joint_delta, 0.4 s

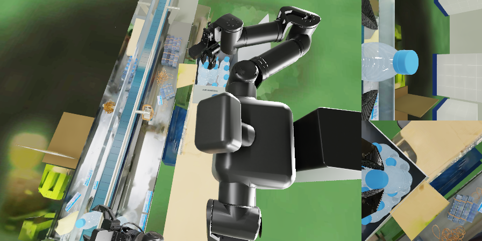R joints 88 -38 -83 -158 -4 59 78, 110 -476 370, 1 -1 -100, 72 -69 2, 32. L joints 7 36 9 -119 42 39 9, 552 355 314, 92 -5 -40, -5 -100 0, 95. Camera 161 167 1242, 5 -33 -94, -99 -14 0

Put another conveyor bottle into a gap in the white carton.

R494480660556512451367468 L491499493509498497499500
